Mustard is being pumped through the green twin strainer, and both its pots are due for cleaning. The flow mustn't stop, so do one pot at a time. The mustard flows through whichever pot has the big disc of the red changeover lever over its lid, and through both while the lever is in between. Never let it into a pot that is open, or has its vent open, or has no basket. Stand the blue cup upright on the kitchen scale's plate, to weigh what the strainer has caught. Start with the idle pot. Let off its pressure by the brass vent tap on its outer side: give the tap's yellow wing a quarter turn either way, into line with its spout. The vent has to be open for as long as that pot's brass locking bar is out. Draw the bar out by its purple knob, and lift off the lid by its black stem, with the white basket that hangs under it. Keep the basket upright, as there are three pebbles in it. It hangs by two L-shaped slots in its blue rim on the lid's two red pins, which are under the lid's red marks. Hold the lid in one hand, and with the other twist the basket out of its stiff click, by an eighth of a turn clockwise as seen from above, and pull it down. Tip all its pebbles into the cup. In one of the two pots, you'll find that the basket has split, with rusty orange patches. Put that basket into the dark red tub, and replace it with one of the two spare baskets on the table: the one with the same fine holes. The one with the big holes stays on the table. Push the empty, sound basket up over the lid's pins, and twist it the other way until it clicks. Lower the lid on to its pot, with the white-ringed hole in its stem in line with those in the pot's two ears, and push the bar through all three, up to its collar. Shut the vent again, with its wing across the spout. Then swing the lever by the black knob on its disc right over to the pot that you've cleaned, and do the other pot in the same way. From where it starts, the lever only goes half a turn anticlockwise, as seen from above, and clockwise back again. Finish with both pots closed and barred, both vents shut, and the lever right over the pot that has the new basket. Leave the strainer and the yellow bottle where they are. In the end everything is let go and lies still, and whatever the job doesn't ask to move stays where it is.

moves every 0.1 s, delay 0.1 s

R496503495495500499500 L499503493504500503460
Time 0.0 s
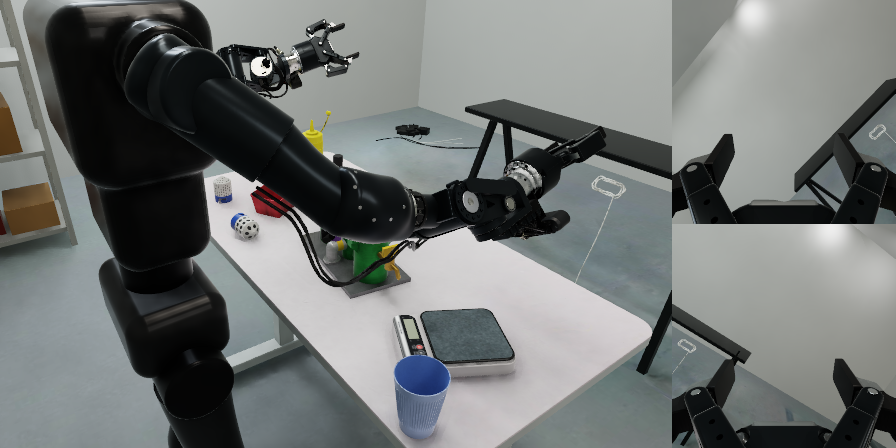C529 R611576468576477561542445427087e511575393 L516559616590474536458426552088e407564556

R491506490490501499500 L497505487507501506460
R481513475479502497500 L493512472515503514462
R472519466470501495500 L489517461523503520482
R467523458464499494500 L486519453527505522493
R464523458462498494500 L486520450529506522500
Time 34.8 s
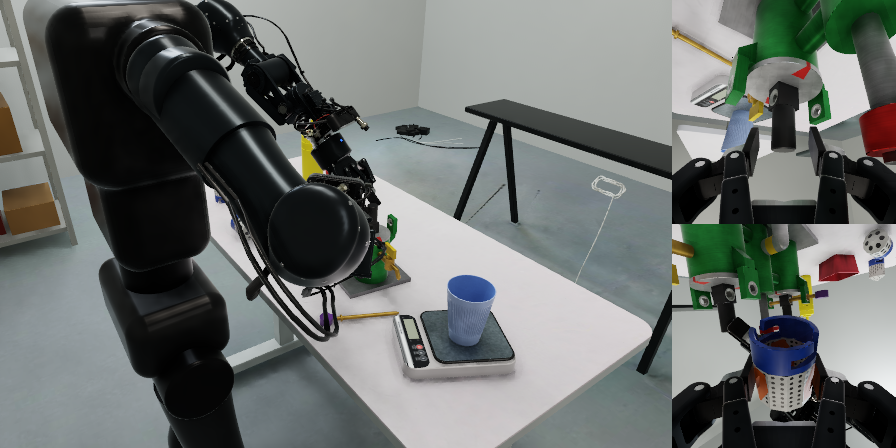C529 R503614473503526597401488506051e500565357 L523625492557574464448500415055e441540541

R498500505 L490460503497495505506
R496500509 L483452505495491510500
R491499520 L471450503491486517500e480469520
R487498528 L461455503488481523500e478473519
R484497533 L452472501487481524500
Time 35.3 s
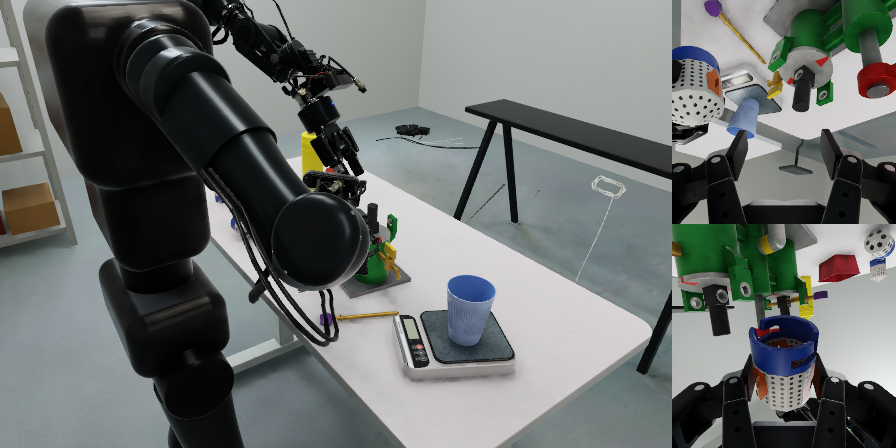C529 R500614479503527596401488507051e500569361 L509605492544582464470475408067e435527548

R485497533e508518526 L449488501488481523500
R489498525e508511521 L463506498491486517500
R493499517 L480514494495492510500
R498501507 L495523490498496505500
R500500502 L503527486
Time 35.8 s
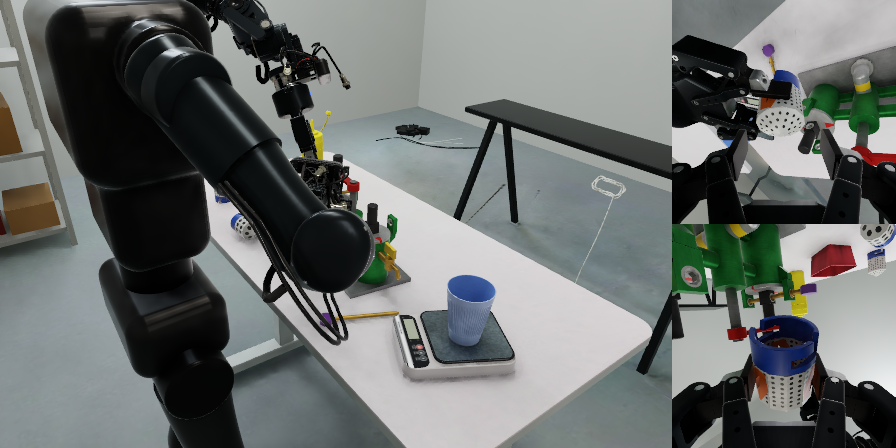C529 R494613490503525597401488506051e502575369 L494607490530587460499459409067e430525552

R502501500 L505522489
R502501500 L503515492
Re505496502 L503506496
Re505496502 L502502498
R502500500
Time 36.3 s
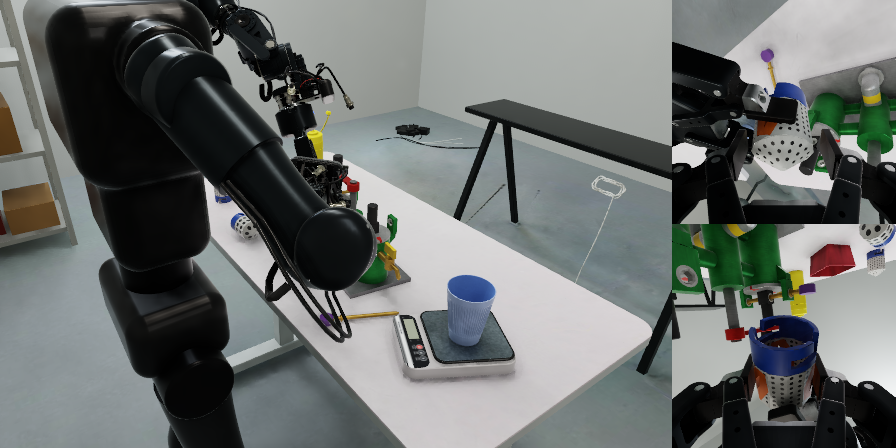C529 R494614490502526597401488506051e503575370 L496613487529587460499459409067e434530549

hold
hold
hold
L500499499500500500460
L500498499500501500460
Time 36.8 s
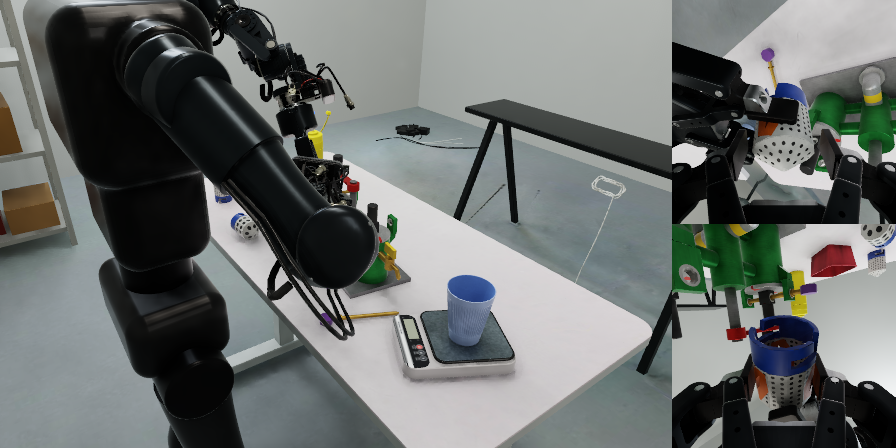C529 R495614490503526597401488506051e503575370 L496613487529587460499458409062e434530549

L500499499500501500460
L500499499500500500460
L500499499500500499460
L500499499500500499460
hold
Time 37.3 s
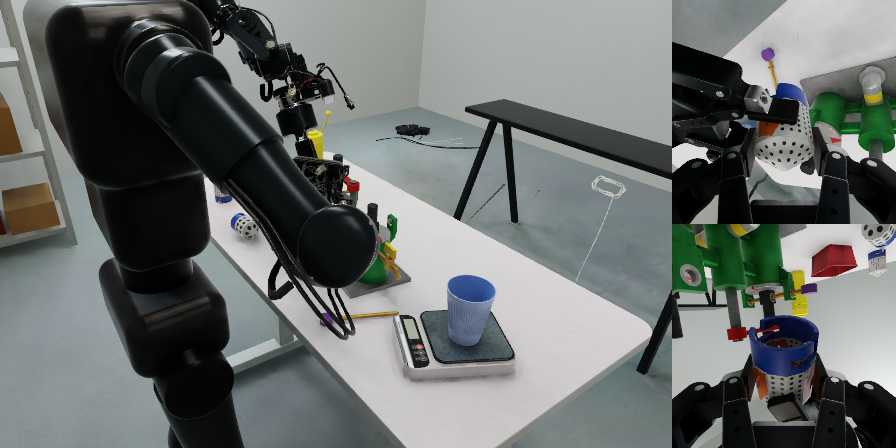C529 R495614490503526597401488506051e503575370 L496613487530587460499459409051e434530549

hold
hold
R500501500500500501518
R500501500500500501518
R500500500500500500516
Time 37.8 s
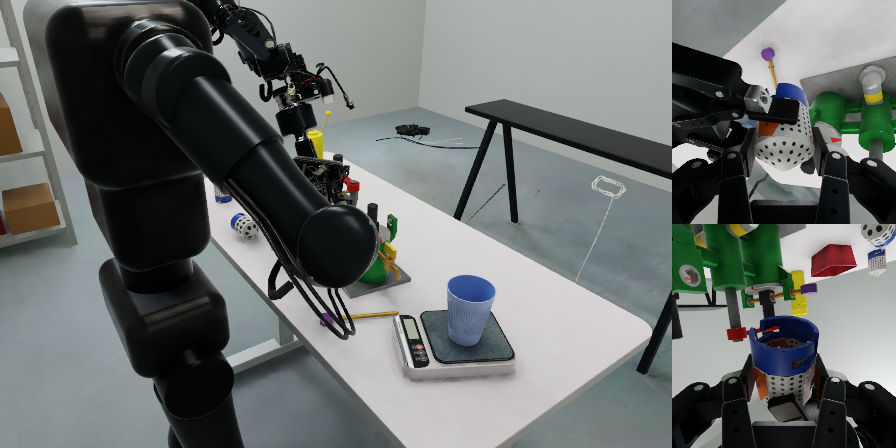C529 R495614490503526597401488506058e503575370 L496613487530587460499458409051e434529549

hold
hold
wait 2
R499498494
R499497487 L500500502
R501495477 L501493507
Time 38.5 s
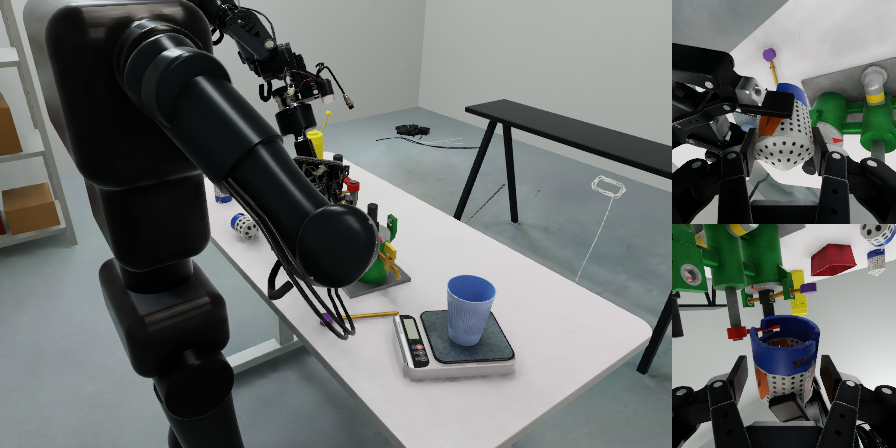C529 R495613488503526597401488506068e503573368 L496613487530587460499458409051e433529550

R501494471 L501486511
R505496475 L496487527503498500490
R508499482498500500500 L490491540505496499490
R521504495490504500500 L481503556508493499490
R531507504483508499500 L476511564510492499490
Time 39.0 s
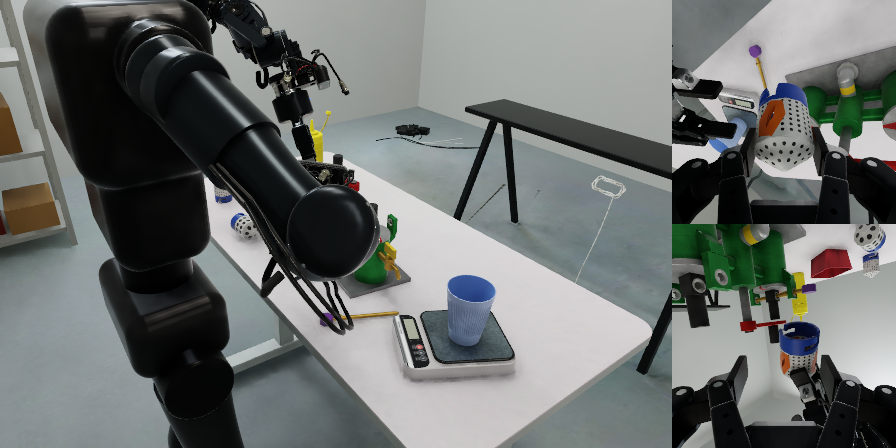C529 R497612478503530595401487507068e504566363 L493609499532588465502463407051e427525554

R544507518477511498500 L472515567510491500490e463492519
R552511526471513498500 L472516566509491499490
R545509530477510498500 L473518564509492499490
R535510529484507498500 L472521563508491500490
R521517522491504499500 L472526561508491500490
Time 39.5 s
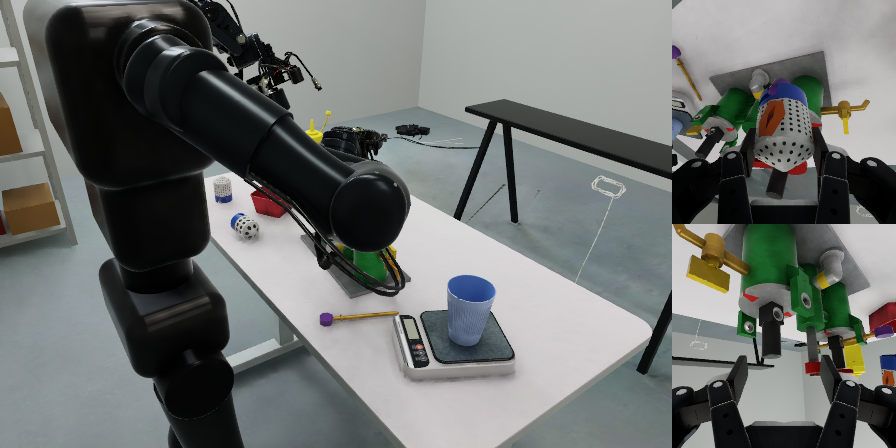C529 R520621487522569570405498531068e513568380 L480617535537592488515481403051e409523563

R511517519 L473530560508491499490
R504516511 L472532559508492500490
R502511507 L471533560508491500490
R501504504 L473532558508492500490
R501502501 L473532555508492501490
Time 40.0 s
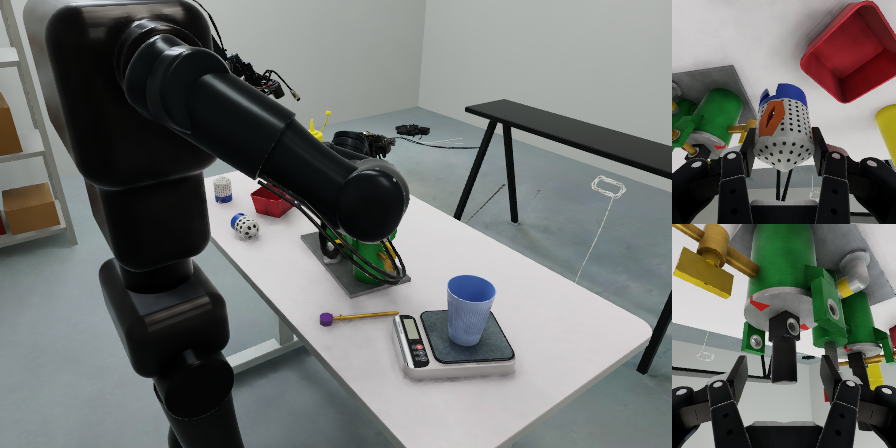C529 R523627493523570568405499532068e514571389 L469630561540591505527494404051e399528566

L480523540505494501490
L486516525503496500490
L494507511
L496504503
hold
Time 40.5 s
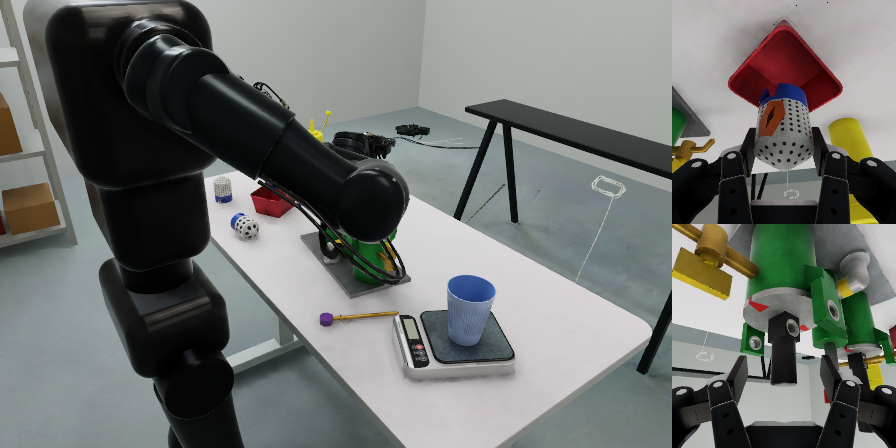C529 R523627493523570568405499532068e514571389 L462638576540591514534500406051e396532567

hold
R500499500500500500460 L499507500
R500499500500500500460 L499513500
R500499500500500500460 L498524499
R500500500500500500462 L498532499
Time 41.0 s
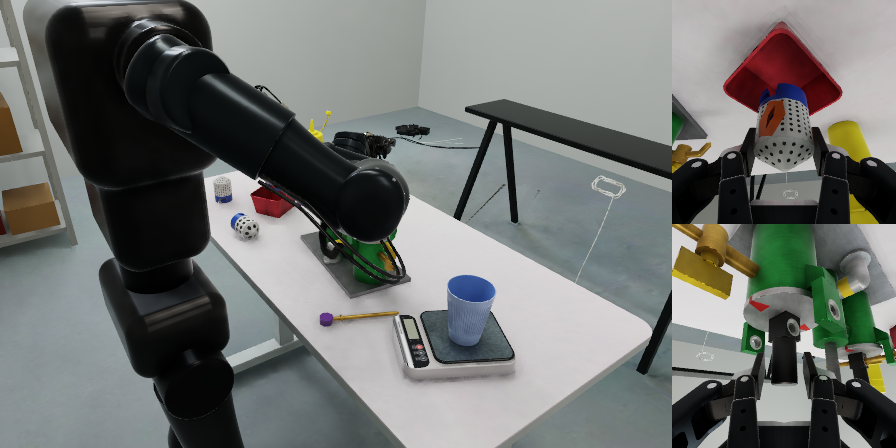C529 R523627493523570568405499532026e514571389 L462643577540590515534500406051e398535566

R500500500500500500474 L497533498
R500500500500500500478 L498529497
R500500500500500500478 L499521497
R500500500500500500478 L499515497
Re497505500 L499508498
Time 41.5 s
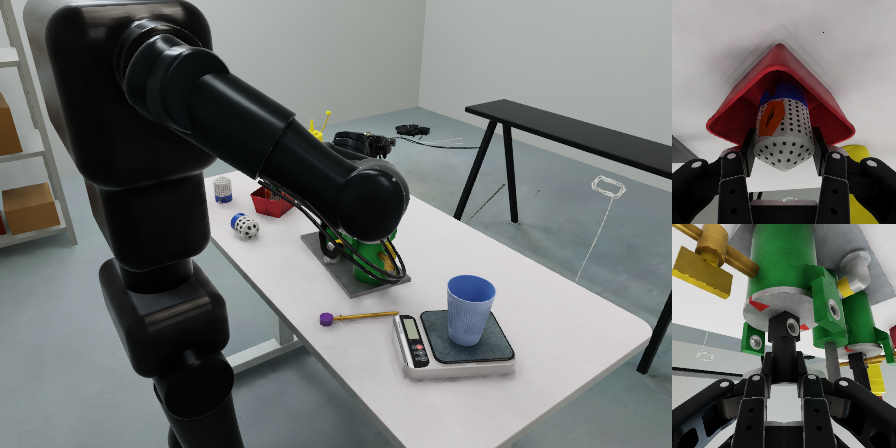C529 R523627493523570568405499532023e514571389 L462654577540591515534500406051e402542565

Re497505500 L499503498
hold
hold
hold
R500496501 L500501499500500501514
